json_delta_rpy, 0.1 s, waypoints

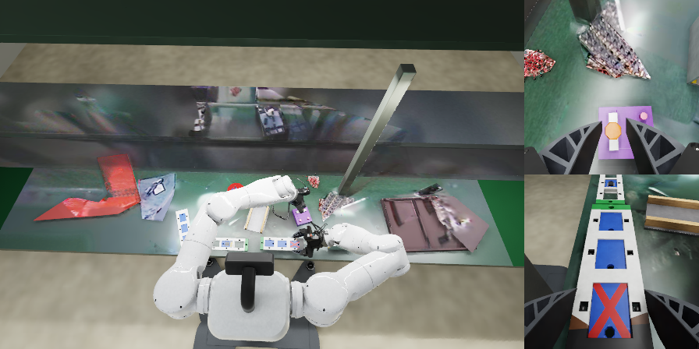R 300 -183 42, 0 79 -61, 100 0 0, 62. L 480 -220 134, 15 -48 -86, -96 -30 0, 32. Camera -96 -41 1377, 51 2 -86, 3 -100 -1

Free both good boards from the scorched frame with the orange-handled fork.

{"right": {"position": {"x": 0.0, "y": 0.1, "z": 0.0}, "rotation": {"roll": -0.3, "pitch": -0.1, "yaw": -0.3}, "grip": 0.53}, "left": {"position": {"x": 2.3, "y": -0.5, "z": -34.2}, "rotation": {"roll": -0.1, "pitch": -0.1, "yaw": 0.0}, "grip": 0.35}}
